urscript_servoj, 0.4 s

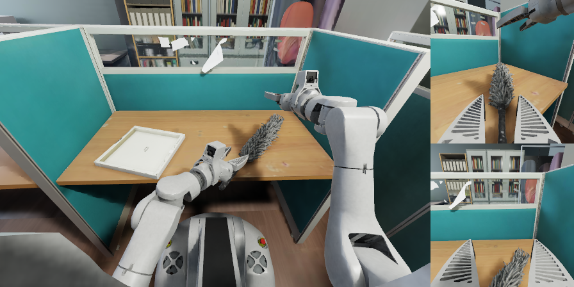R joints -74 -3 5 -131 3 -67 3, 451 -264 280, 97 0 -26, 0 -100 0, 119. L joints 103 0 19 -126 13 32 -25, 272 -78 113, 76 -59 -27, -61 -79 0, 68. Base. Camera -230 25 561, 78 -2 -62, -1 -100 2
servoj([-1.2841, -0.0599, 0.0834, -2.2815, 0.0497, -1.1623, 0.0599]) # right
rq_move(2) # right
servoj([1.8063, 0.0046, 0.3261, -2.1972, 0.2207, 0.5590, -0.4287]) # left
rq_move(110) # left
set_base([0.000, 0.000, 0.0000])

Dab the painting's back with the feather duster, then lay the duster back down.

servoj([1.8101, 0.0060, 0.3261, -2.2097, 0.2264, 0.5684, -0.4323]) # left
rq_move(106) # left
